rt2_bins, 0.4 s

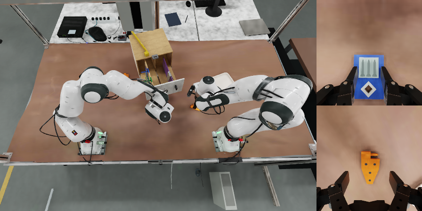R 241 -303 68, 0 0 -100, 88 -48 0, 77. L 186 -20 17, 42 4 -91, 10 -100 0, 43. Camera -274 -8 1192, 41 1 -91, -1 -100 -2

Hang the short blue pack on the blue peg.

0 128 128 128 128 128 128 30 128 128 129 128 128 128 246
